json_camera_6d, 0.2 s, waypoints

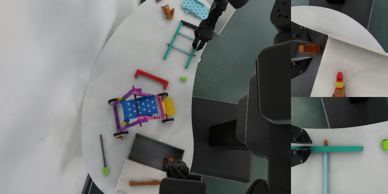R 272 -271 1040, -11 45 89, -91 -41 9, 12. L 115 291 868, -3 5 100, -100 1 -3, 33. Camera 963, 0 -24 -97
{"right": {"position": [0.272, -0.271, 1.040], "rotation": [-0.406, 0.793, -0.455, -0.907, -0.411, 0.094], "gripper": 0.012}, "left": {"position": [0.115, 0.291, 0.868], "rotation": [0.015, 0.999, -0.048, -0.999, 0.014, -0.029], "gripper": 0.033}}

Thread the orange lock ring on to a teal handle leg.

{"right": {"position": [0.271, -0.271, 1.040], "rotation": [-0.406, 0.793, -0.454, -0.907, -0.410, 0.095], "gripper": 0.000}, "left": {"position": [0.116, 0.292, 0.870], "rotation": [0.015, 0.999, -0.049, -1.000, 0.014, -0.027], "gripper": 0.000}}
